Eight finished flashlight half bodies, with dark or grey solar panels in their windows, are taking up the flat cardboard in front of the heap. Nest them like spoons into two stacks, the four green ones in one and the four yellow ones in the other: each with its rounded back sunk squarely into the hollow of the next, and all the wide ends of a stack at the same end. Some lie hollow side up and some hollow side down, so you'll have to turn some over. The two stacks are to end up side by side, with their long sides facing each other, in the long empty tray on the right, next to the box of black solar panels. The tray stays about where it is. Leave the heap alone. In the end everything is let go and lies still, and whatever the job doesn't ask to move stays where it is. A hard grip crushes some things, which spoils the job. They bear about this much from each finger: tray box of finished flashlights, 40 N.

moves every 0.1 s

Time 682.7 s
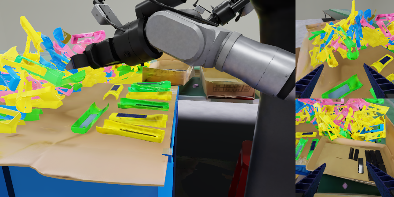C518 R547522533418557507508500600103e650439502 L457526402422528555558500582104e568518331

Re500501500
R499500499501499500500e501502500
R498500499501498501500e501505500
R497501497501496502500e502507500
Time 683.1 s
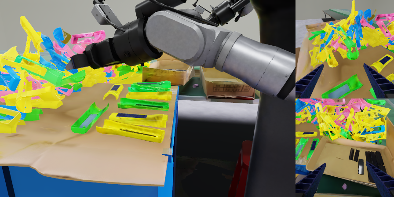C518 R546522533417556506505498600103e650441502 L457526402422528555558500582104e568518331

R496501497502495502500e502510500
R495502496503495502500e502512500
R493502494504494503500e502515501
R491503491504492503500e501517501
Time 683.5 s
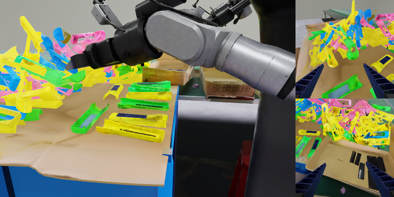C518 R543523531415553501497493600103e651446502 L457526402422528555558500582104e568518331

R489504489504490504500e499520503
R486506486504489504500e497522503
R484508483504488504500e495524504
R481507479505486505500e492526505
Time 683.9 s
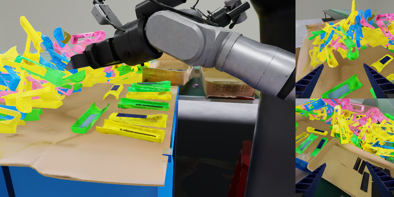C518 R537525524413548489480485597103e649455504 L457526402422528555558500582104e568518331

R479509475505485505500e490527505
R477510470505484505500e486528506
R474510466506482506500e482528507
R473510461506480506500e478528508
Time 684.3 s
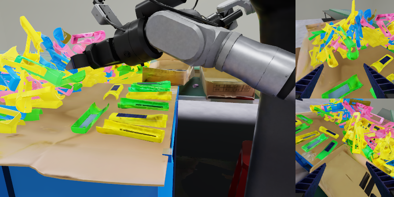C518 R528529511414543471458474587103e643466506 L457526402422528555558500582104e568518331

R472510457507478506500e473527509
R471509453508476506500e469526509
R472509449509475507500e465523509
R474508447510474507500e462520509
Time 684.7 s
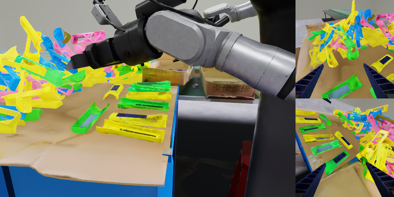C518 R517533491425541448434459563103e630476510 L457526402422528555558500582104e568518331

R477509445511472506500e458516508
R479507446512471507500e454512508
R483508448513470507500e452508506
R488510451514470506500e451503505
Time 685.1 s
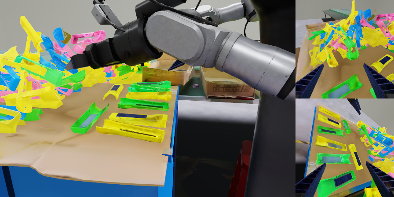C518 R509537470447546429420444522103e611480513 L457526402422528555558500582104e568518331

R491510457516470506500e450498503
R495511463517469506500e451493502
R497511471518469506500e451489500
R499512480520470506500e453485498
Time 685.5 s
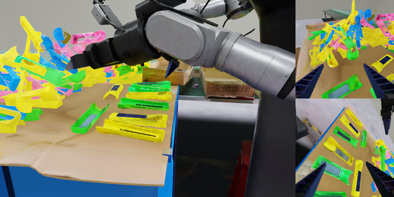C518 R508542456476562426427437471103e592477513 L457526402422528555558500582104e568518331

R499511489521471505500e456481496
R499509498521472504500e457478494
R498507507521474504500e461475492
R497505515522476503500e465473491
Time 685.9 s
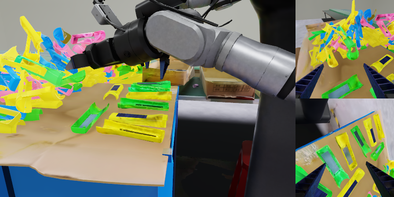C518 R507545456498582443451449429103e575468510 L457526402422528555558500582104e568518331

R495502521522477503500e468473489
R492498526521479503500e471473488
R491495529521482502500e475473488
R491491531520484501500e478474488
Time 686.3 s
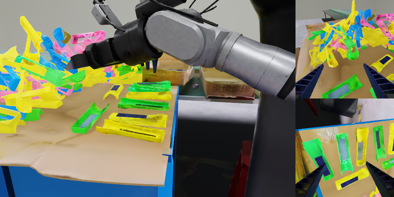C518 R504544467507595471477473406103e564458506 L457526402422528555558500582104e568518331

R490488531519485501500e482475488
R489487530517488501500e485477489
R490486527515490501500e488480490
R492486524513492500500e491483491
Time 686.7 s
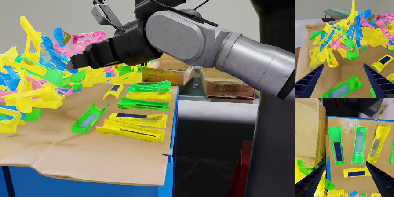C518 R500539479509599495494496400103e558449502 L457526402422528555558500582104e568518331

R494488519510494500500e493487493
R495491514508496500500e496490495
R497495508505498500500e497494497
R499498503e499498499
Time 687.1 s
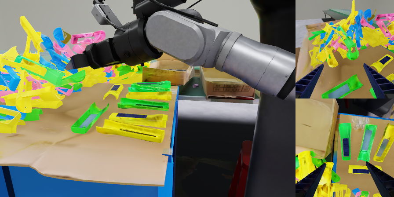C518 R498536483509600505499505400103e556445500 L457526402422528555558500582104e568518331

hold
hold
hold
hold
R500500500500500500460
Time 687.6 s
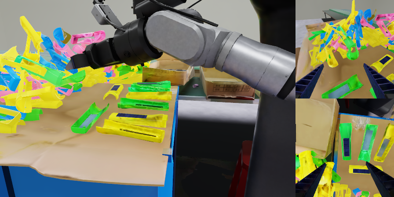C518 R498536483509599505499505400097e556445500 L457526402422528555558500582104e568518331

R500500500500500500460
R500500500500500500466
R500500500500500500485
R500500500500500500494
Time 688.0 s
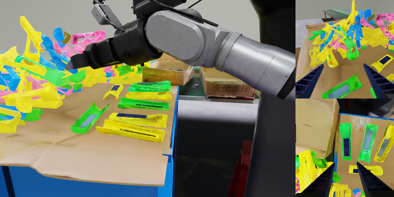C518 R498536484509599505499505400056e556445499 L457526402422528555558500582104e568518331

hold
hold
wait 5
R500518499e496507497
R500558498499500499500e488522489
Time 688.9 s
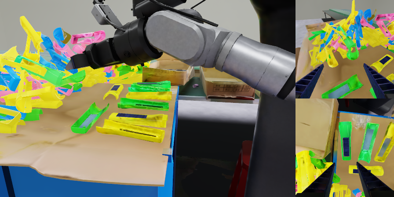C518 R497542483508600505499505400056e555447499 L457526402422528555558500582104e568518331

R504587501e483534482
R508572506501499499500e488529485
R505532507e496512494
R501507503
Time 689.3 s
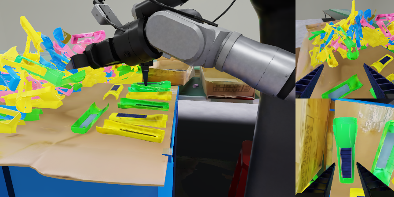C518 R499564484509599505500505400056e551456494 L457526402422528555558500582104e568518331

R499500500
hold
hold
R499500499500500500469
R499500500500500500469
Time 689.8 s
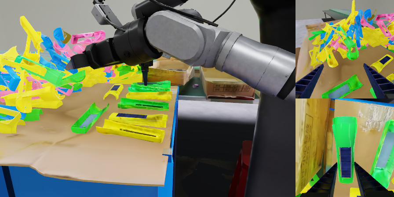C518 R499564484509599505500505400042e551456494 L457526402422528555558500582104e568518331

R500500500500500500481
R500500500500501500485e502504502
R500500500500501500485e502504502
R500500499500500500485
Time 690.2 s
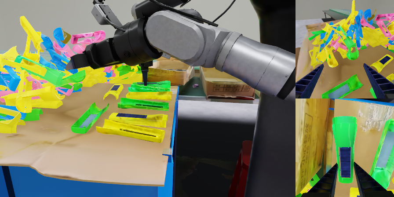C518 R499564484509599505500505400041e551457494 L457526402422528555558500582104e568518331

hold
hold
R499489501e501494502
R496462503e503475505
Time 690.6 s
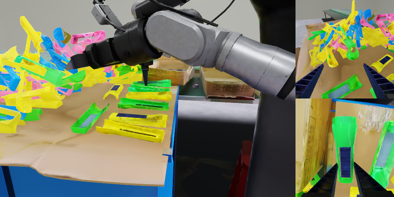C518 R499560484509599505500505400041e552454495 L457526402422528555558500582104e568518331

R493431503e506455507
R495416501e511446506
R501423498e514451504
R503448497e511467502
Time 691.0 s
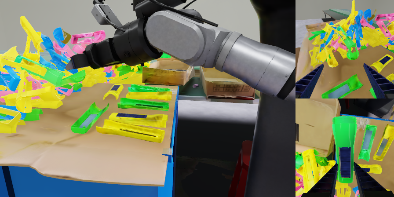C518 R498530484509599505500505400041e555436497 L457526402422528555558500582104e568518331

R502478498e505486501
R502496499
hold
hold
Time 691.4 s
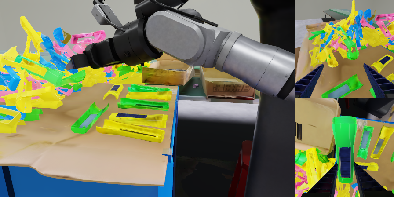C518 R499527484509599505500505400041e557433497 L457526402422528555558500582104e568518331

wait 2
R501501500499501500490e501501501
R502502496497501500490e502502503
R504505490494502500490e504503505
R506506483490503500490e506504507
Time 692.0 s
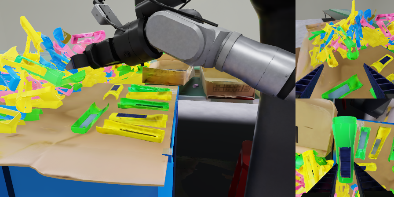C518 R500529481509600499498499400041e558434499 L457526402422528555558500582104e568518331

R508507479487505500490e508505510
R509507475485507500490e511507512
R510505472483508500490e513508513
R509502469480510501490e515508515
